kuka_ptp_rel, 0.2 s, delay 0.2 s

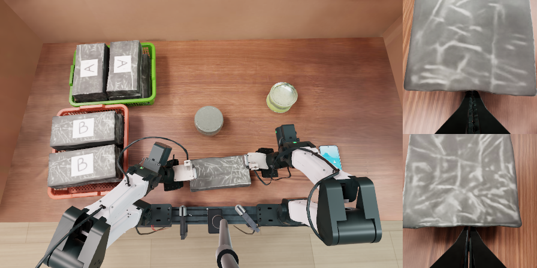R joints 4 81 27 -36 -34 -92, 167 -144 33, -4 56 -83, 100 9 1, 0. L joints -25 67 15 -19 28 54, 136 101 27, 6 -56 -83, -99 -12 1, 0. Camera 15 26 913, 31 2 -95, 0 -100 -2

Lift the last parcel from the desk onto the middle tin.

R: PTP_REL {A1 0.28, A2 -3.77, A3 3.11, A4 -5.65, A5 0.14, A6 1.74}
L: PTP_REL {A1 1.40, A2 -0.99, A3 5.68, A4 -8.17, A5 0.73, A6 2.74}
